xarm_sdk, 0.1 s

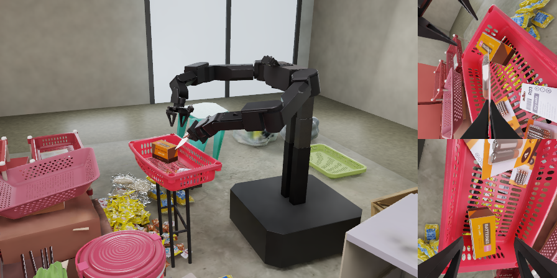R 557 -100 203, 19 20 -96, 88 39 26, 64. L 538 60 187, 35 -78 -51, -64 20 -75, 2. Camera 1013 1695 797, -31 -89 -34, -94 33 0
right.set_servo_cartesian([557.2, -99.5, 202.5, 164.9, -5.8, 115.7])
right.set_gripper_position(545)
left.set_servo_cartesian([537.7, 60.1, 187.3, -124.2, -25.4, -139.4])
left.set_gripper_position(14)

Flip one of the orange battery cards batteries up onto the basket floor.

right.set_servo_cartesian([550.7, -86.5, 206.3, 166.1, -7.2, 114.1])
right.set_gripper_position(543)
left.set_servo_cartesian([538.8, 70.6, 183.2, -120.0, -22.1, -144.6])
left.set_gripper_position(0)
